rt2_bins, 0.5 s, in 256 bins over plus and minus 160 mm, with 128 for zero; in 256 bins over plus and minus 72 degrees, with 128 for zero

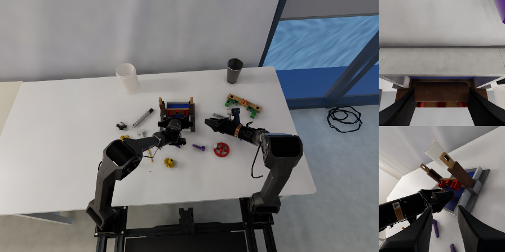R 370 -137 133, 56 79 -26, 48 -56 -68, 34. L 435 16 54, 74 -6 -67, 7 100 -1, 69. Camera -124 -39 979, 49 0 -87, -5 -100 -3

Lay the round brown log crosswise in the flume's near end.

0 128 128 128 128 128 128 168 130 127 127 128 123 129 182
